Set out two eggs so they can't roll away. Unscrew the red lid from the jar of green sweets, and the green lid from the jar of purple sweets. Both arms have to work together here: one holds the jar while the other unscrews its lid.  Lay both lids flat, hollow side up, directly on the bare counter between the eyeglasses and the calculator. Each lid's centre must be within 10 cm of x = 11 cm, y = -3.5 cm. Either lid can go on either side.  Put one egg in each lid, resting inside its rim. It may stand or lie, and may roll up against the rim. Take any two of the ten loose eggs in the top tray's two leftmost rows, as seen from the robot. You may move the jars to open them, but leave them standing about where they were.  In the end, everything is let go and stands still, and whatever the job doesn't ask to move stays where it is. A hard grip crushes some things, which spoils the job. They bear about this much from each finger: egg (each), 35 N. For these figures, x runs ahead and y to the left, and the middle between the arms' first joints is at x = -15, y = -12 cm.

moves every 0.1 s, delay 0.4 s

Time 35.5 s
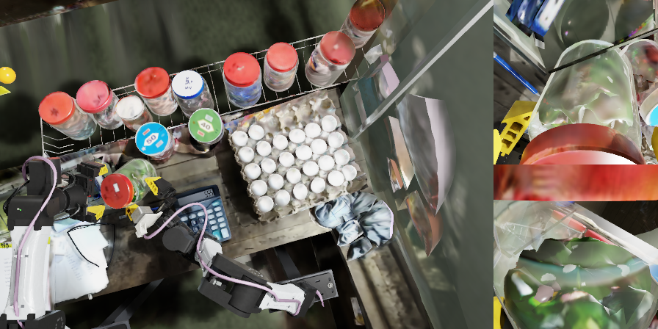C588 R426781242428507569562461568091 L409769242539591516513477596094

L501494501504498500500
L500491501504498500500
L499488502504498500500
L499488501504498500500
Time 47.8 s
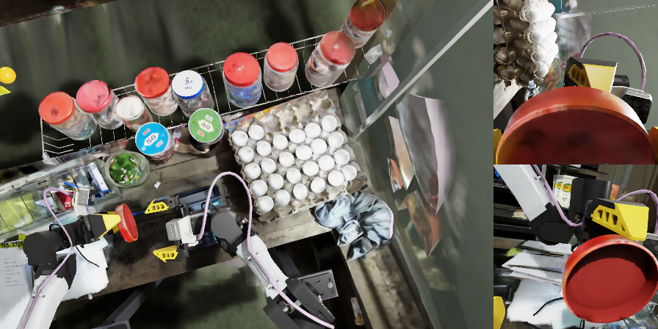C588 R444742216403495478478487597094 L430747225595500532499400502090

R499531499486497487500 L504504510
R500533500485499487500 L503504510
R500533501485500487500 L503504509
R500532501486500487500 L503504509
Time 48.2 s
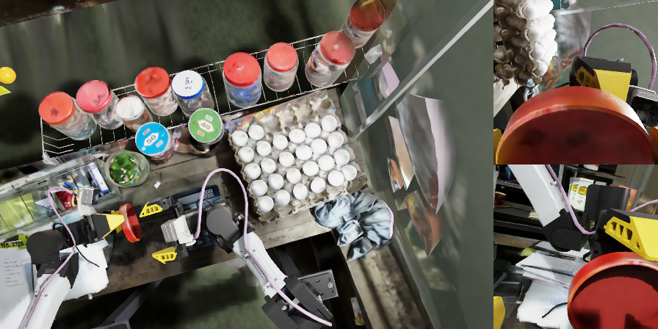C588 R443741215405496469469486594094 L432747225595499531499400501090

R500531502486501487500 L503505509
R501529501486501488500 L502504507
R501526501488501489500 L500503505
R501522500490501491500 L500500502
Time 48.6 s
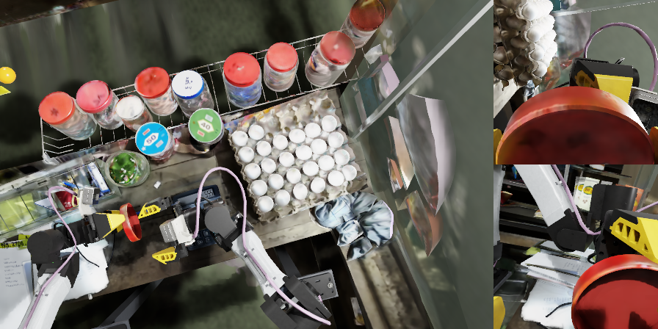C588 R443741214406497466467486593094 L432747226595499531499400501090

R501516501492500493500
R501511501495500495500
R501506501496500497500
R500502500
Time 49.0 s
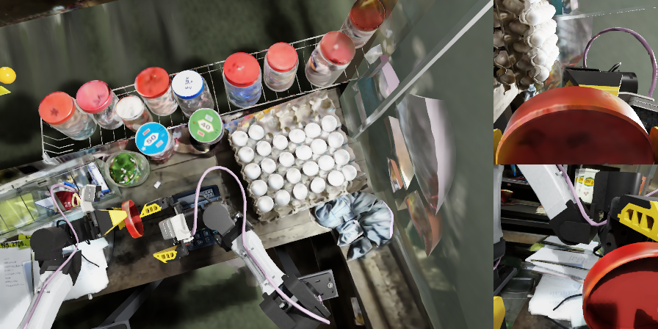C588 R443745214406500466466494594094 L433748228594500533499400502090

hold
hold
hold
hold
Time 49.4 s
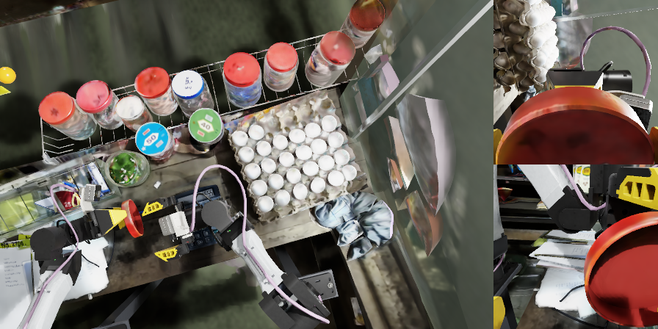C588 R443749214406503466466501594094 L433748228594500533499400502090

R494499499
R490498498
R487497497
R488494497
R487491497503500502500
R487491499503500502500
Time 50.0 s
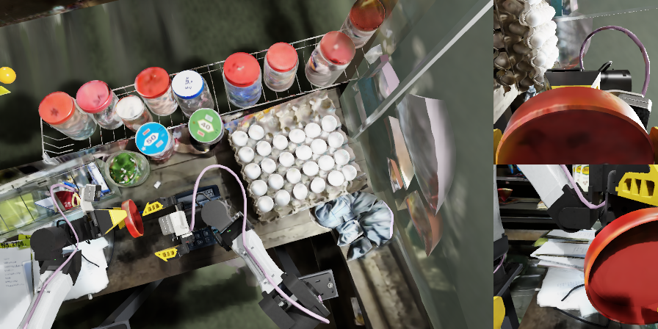C588 R443749215406503467467503594094 L433748228594500533499400502090

R486492499502500502500
R486492498
R486492498
R489491498503500502500
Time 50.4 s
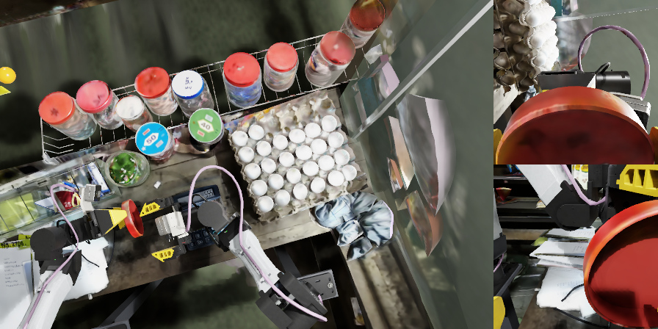C588 R441750214406504467467503594094 L433748228594500533499400502090

R492491499503500502500
R494492499
R495492499502499502500
R495491499502499502500
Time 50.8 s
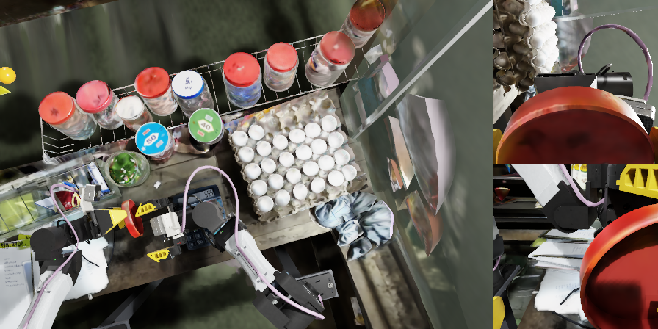C588 R438750214406504467467503594094 L433748228594500533499400502090

R495491498503499502500
R496493498503499502500
R498496498
R499498499
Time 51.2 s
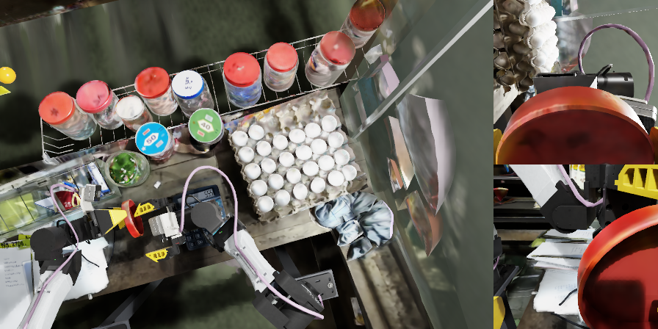C588 R437750214406504467467504594094 L433748228594500533499400502090

hold
hold
hold
hold
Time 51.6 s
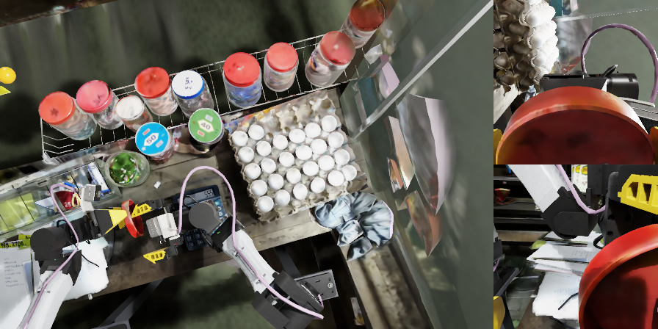C588 R436749213406503467467502594094 L433748228594500533499400502090

hold
R500499500500500500460
R500499500500500500460
R500499500500500500460
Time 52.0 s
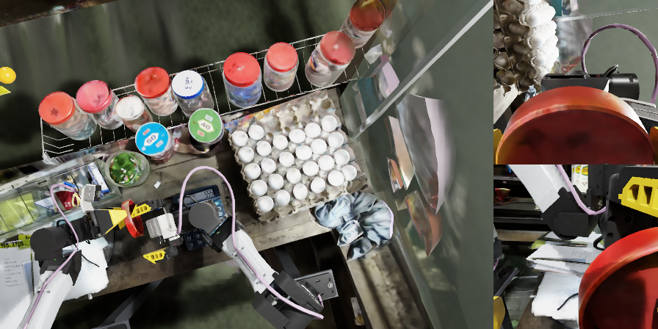C588 R436748213406503466466501594094 L433748228594500533499400502090

R500499500500500500460
R500500500500500500460
R501500500500500500474
R500500500500500500491
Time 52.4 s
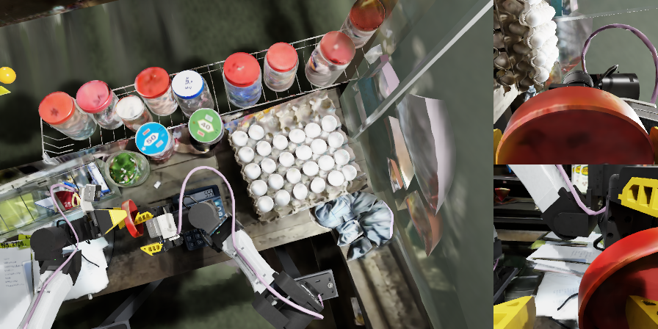C588 R436748213406503466466501594050 L433748228594500533499400502090

R501500500
hold
hold
hold
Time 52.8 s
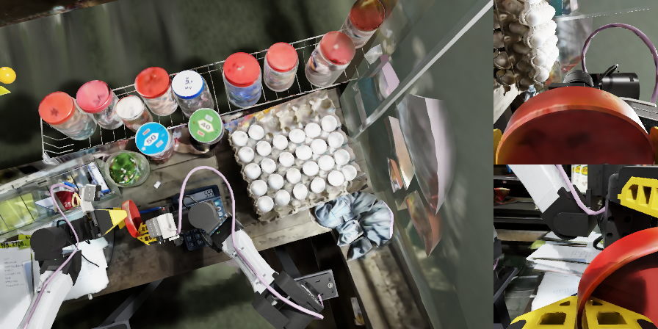C588 R436748213406504466467501594002 L433748228594500533499400502090

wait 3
L495500499501500500514
L491500498501500500506
L483500495502500501505
R500501500499501499498 L476501492
R499504499495503496498 L471502489505499503500
R499507499492504494498 L471502486507498504500
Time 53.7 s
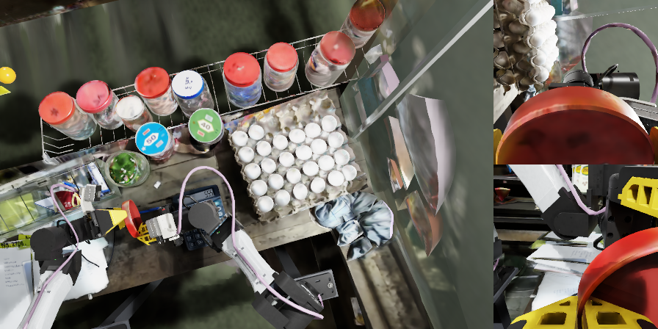C588 R436748213406504466466501594002 L433748228594500533499400502092

R498512496488506490498 L477502485510498506500
R498515493485508486498 L482503486512498507500
R498518492483509483498 L485505488514497508500
R498521493482510481498 L485507490514496509500
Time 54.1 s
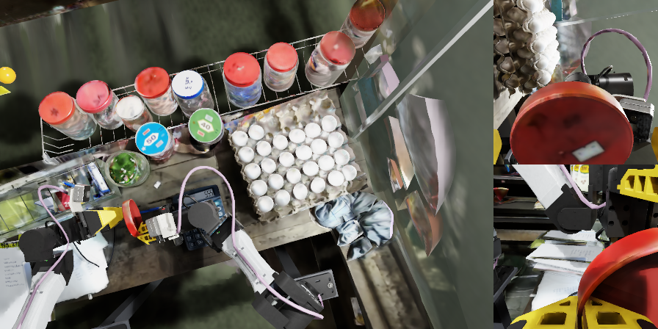C588 R436749214406505468468503595002 L426748228593500536500400498094

R498524494482510480498 L484507491514495510500
R498526494482511479498 L484506491515495510500
R498524495483511478498 L484507491515495510500
R498520495484511479498 L484509492514495511500
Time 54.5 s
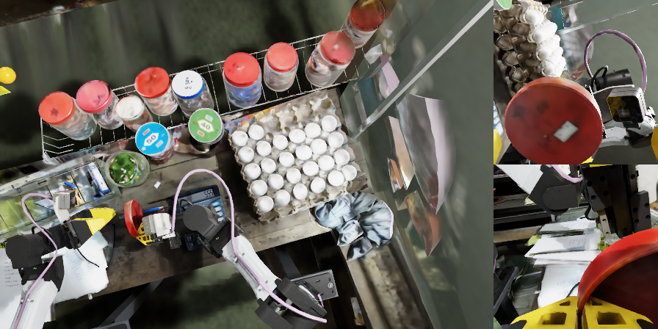C588 R435753212404514474478521595002 L419747225592501540508402483094

R497516496486511479498 L484509492514494511500
R498516496487511479498 L484508492514494511500
R498517495488511478498 L484507492514494512500
R499518495488511477498 L484508493514494512500
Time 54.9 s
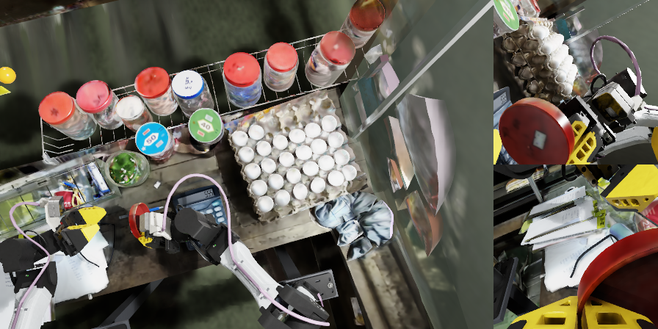C588 R434761210407530479492538592002 L415747224590503544518407469094

R499521495489510475498 L484508493513495512500
R500525495489510474498 L484509493513495513500
R501532495490510472498 L484509493513495513500
R503537493490510471498 L484507493513495513500
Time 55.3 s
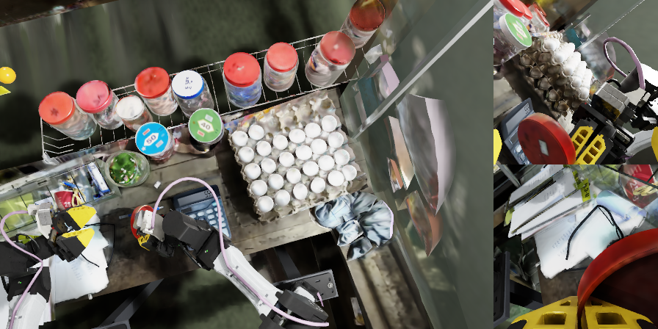C588 R433766209413547484510549587002 L410747223587505549530416456094

R504537492492510470498 L484506493513495514500
R504534492493509471498 L484506493513495514500
R505532493495509471498 L484505493513496514500
R506532493496509470498 L484505494513496515500
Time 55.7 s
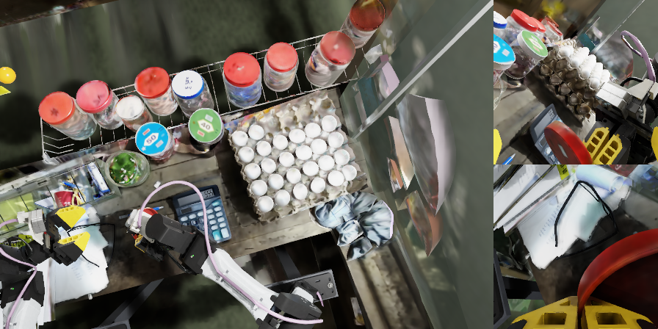C588 R431771208426566487532551580002 L404748222583508555544429445094

R507533493497508469498 L483504494513497515500
R508533492498507469498 L483502494513497516500
R510533492500507469498 L483501494514497516500
R512532492501506468498 L485501493513497516500
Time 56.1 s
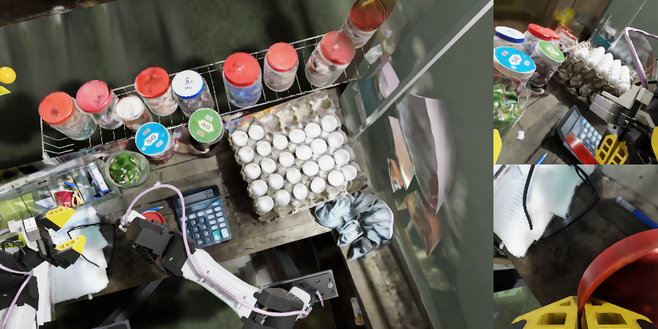C588 R430777206442581489548545576002 L400749221580511560554442439094

R513532492502506468498 L485502493513498516500
R513532492503505468498 L484501493512498516500
R516535492503504470498 L484501493512498516500
R518536492503503474498 L485501493511498516500
